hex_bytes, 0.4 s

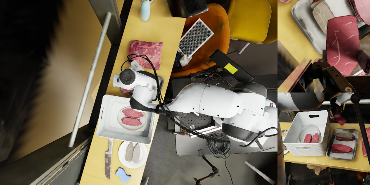R -54 962 81, -1 100 -2, 66 -1 -75, 56. Camera 1175, 0 100 3, 100 0 0

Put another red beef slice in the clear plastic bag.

7798CE7F08098059BE9A0
